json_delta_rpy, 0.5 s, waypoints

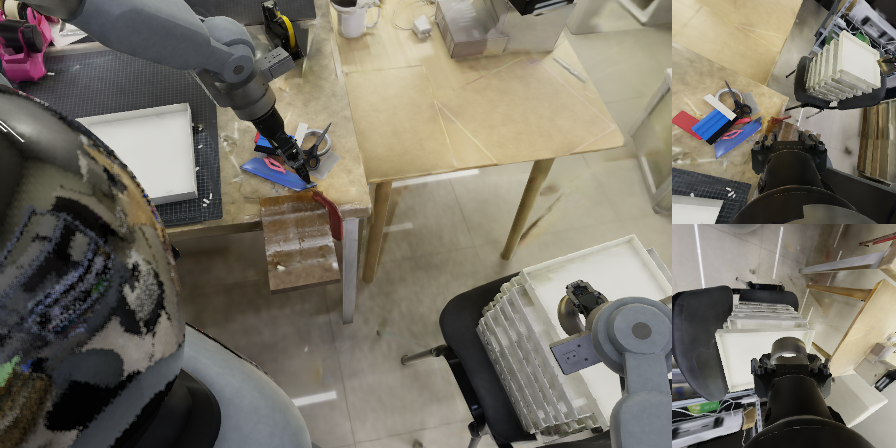R 504 -365 114, 51 2 -86, 52 79 32, 82. L 501 198 132, 10 -39 -92, -48 -82 30, 41. Camera 9 -168 950, 45 26 -86, 51 -86 0

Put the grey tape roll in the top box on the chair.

{"right": {"position": {"x": 10.0, "y": -79.3, "z": -39.4}, "rotation": {"roll": -16.3, "pitch": 0.9, "yaw": -0.9}, "grip": 0.41}, "left": {"position": {"x": 4.8, "y": 38.0, "z": -15.6}, "rotation": {"roll": 11.6, "pitch": 2.3, "yaw": 9.5}, "grip": 0.39}}
